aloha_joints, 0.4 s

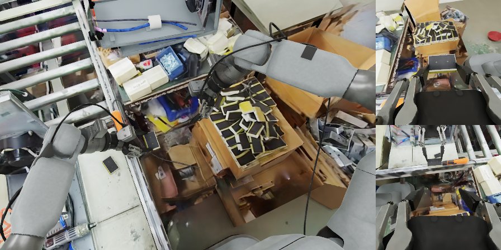R joints 68 53 -104 82 80 -23 -58, 539 -64 271, 7 57 -82, 99 -14 -1, 86. L joints -33 -40 71 -78 -55 11 67, 532 99 174, -2 -71 -71, -100 5 -1, 63. Camera 164 103 1012, 40 -18 -90, -40 -91 0
[-0.584, -0.707, 1.241, -1.366, -0.965, 0.188, 1.167, 0.63, 1.190, 0.921, -1.809, 1.437, 1.398, -0.398, -1.004, 0.85]

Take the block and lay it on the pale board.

[-0.545, -0.574, 1.269, -1.427, -0.935, 0.138, 1.141, 0.53, 1.200, 0.928, -1.822, 1.436, 1.406, -0.391, -1.001, 0.86]
